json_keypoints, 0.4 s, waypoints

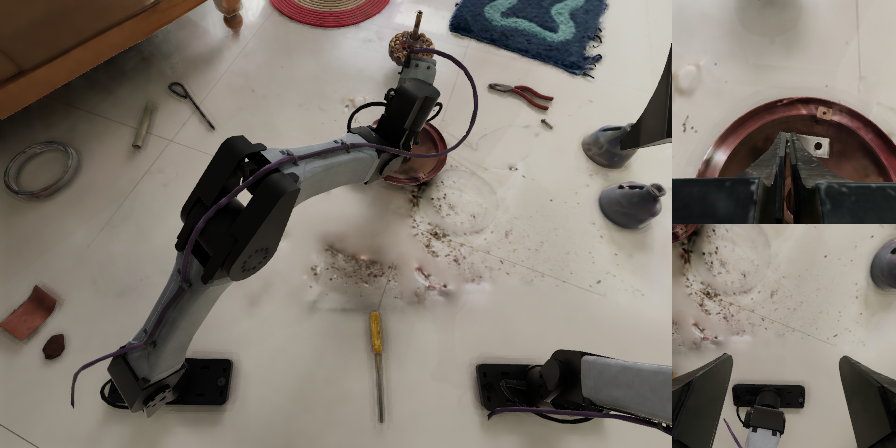R 276 -353 306, 47 1 -88, 1 -100 -1, 87. L 523 -111 69, 89 -26 -36, -28 -96 1, 3. Camera 42 23 580, 40 2 -91, 2 -100 -1
{"right": {"points": [220.1, -354.7, 411.6, 276.0, -300.0, 306.1, 276.9, -407.0, 305.3]}, "left": {"points": [415.8, -79.2, 112.8, 519.7, -122.1, 69.2, 526.2, -100.0, 68.9]}}

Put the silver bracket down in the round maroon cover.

{"right": {"points": [220.0, -354.6, 411.8, 275.9, -299.9, 306.2, 276.7, -406.9, 305.4]}, "left": {"points": [411.7, -78.9, 92.0, 512.0, -127.9, 44.2, 522.7, -91.2, 44.3]}}
